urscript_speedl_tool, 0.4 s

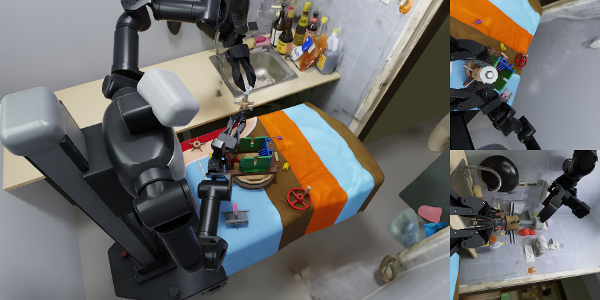R 66 875 790, 44 -27 86, 89 3 -45, 11. L 86 756 824, 30 62 -72, -81 -24 -54, 34. Camera 1146, 0 82 57, 100 0 0

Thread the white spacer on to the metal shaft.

speedl(in_tool([0.000, 0.000, 0.000, 0.00, 0.00, 0.00]), a=5) # right
rq_move(255) # right
speedl(in_tool([-0.004, 0.001, 0.003, 0.00, 0.00, 0.00]), a=5) # left
rq_move(255) # left
